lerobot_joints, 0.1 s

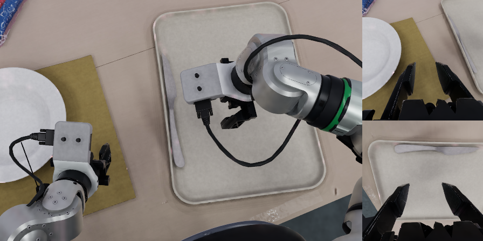R joints -70 -55 53 -10 5 64 76, 291 -115 76, 5 25 -97, 99 -14 1, 65. L joints -28 54 -25 -31 -89 51 45, 292 108 60, 66 -26 -70, -36 -93 0, 40. Camera 89 19 689, 31 -10 -95, -30 -95 0
{"right_j1.pos": -69.8, "right_j2.pos": -54.7, "right_j3.pos": 52.8, "right_j4.pos": -10.0, "right_j5.pos": 5.2, "right_j6.pos": 63.8, "right_j7.pos": 75.6, "right_grip.pos": 81, "left_j1.pos": -28.1, "left_j2.pos": 54.2, "left_j3.pos": -24.9, "left_j4.pos": -30.9, "left_j5.pos": -89.3, "left_j6.pos": 51.1, "left_j7.pos": 45.4, "left_grip.pos": 49}

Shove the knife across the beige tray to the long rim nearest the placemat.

{"done": true}
